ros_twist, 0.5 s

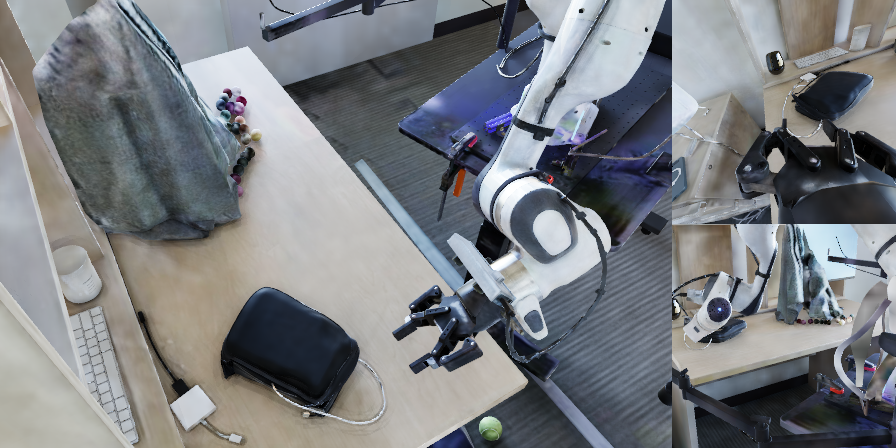R 723 144 107, 83 -36 -43, -48 -85 -22, 66. Camera 1096 345 877, -48 -45 -75, -68 73 0

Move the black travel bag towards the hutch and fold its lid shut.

twist: {linear: {x: 0.001, y: -0.002, z: -0.002}, angular: {x: 0.00, y: -0.01, z: 0.00}}
gripper: {position: 0.088}
